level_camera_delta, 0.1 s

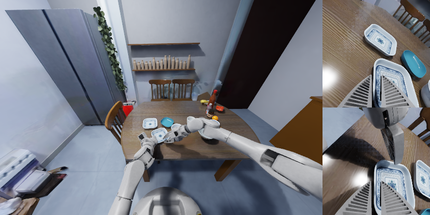R 22 644 475, -62 76 22, -36 -52 77, 18. L -84 645 501, 2 59 81, 78 -52 36, 18. Base. Camera 689, -1 56 83, 100 2 0

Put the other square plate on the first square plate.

R504490499500500501507 L500491495500500500506
